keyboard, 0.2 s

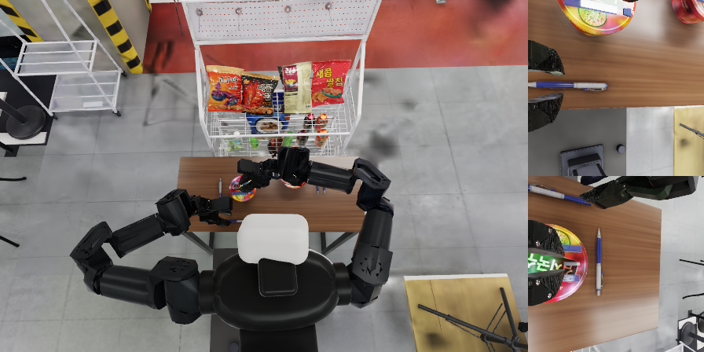R -103 1239 420, -59 81 -1, -3 0 100, 17. L -152 1277 291, 44 90 1, 1 0 -100, 22. Camera 1354, -1 94 35, 100 1 0

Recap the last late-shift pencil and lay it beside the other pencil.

L> a1 f10
